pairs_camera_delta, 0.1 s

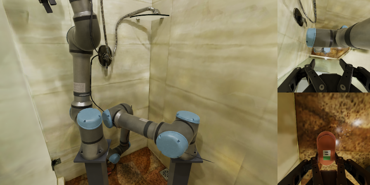R -321 732 1134, -11 96 27, 62 27 -74, 53. L -353 -338 518, 28 88 40, 66 13 -74, 87. Camera 1112, 1 -94 -35

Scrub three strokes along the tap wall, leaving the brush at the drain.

R: position x=+12 y=-6 z=+9 rotation rx=+1.0 ry=+0.3 rz=-0.7 grip=-41 | L: position x=+0 y=+0 z=+0 rotation rx=+0.1 ry=-0.1 rz=+0.0 grip=+1
